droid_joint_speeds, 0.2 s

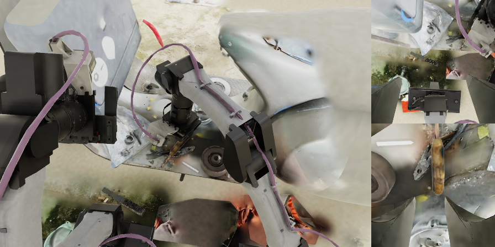R joints 45 137 133 -92 -13 -109, 311 89 96, -24 8 -97, 44 90 -4, 40. L joints 6 53 97 -89 0 0, 144 245 349, 71 7 -70, 10 -100 0, 87. Camera -116 6 811, 54 10 -84, 18 -98 0

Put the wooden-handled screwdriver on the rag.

[0.00, 0.00, -0.11, 0.13, 0.00, -0.06, 0.55, 0.00, 0.00, 0.00, 0.00, 0.00, 0.00, 0.00]
